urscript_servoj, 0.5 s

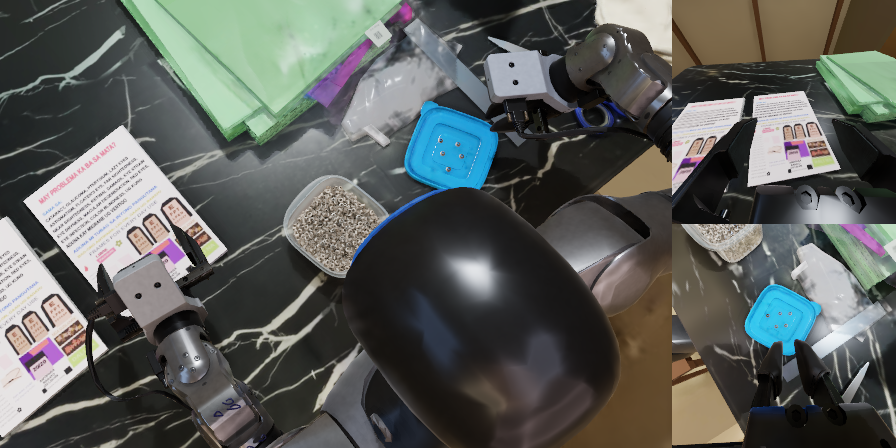R joints 21 -64 -19 -10 17 13 66, 173 -265 68, 28 50 -82, 86 -51 -2, 14. L joints 3 8 4 -35 -5 39 -8, 292 148 106, 93 -13 -34, -14 -99 -1, 82. Camera 21 96 914, 20 -16 -97, -63 -78 0
servoj([0.3723, -1.1161, -0.3339, -0.1684, 0.2966, 0.2275, 1.1522]) # right
rq_move(213) # right
servoj([0.0517, 0.1436, 0.0765, -0.6113, -0.0802, 0.6836, -0.1393]) # left
rq_move(0) # left

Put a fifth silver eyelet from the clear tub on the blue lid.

servoj([0.3956, -1.1254, -0.3840, -0.1611, 0.3164, 0.2103, 1.1832]) # right
rq_move(215) # right
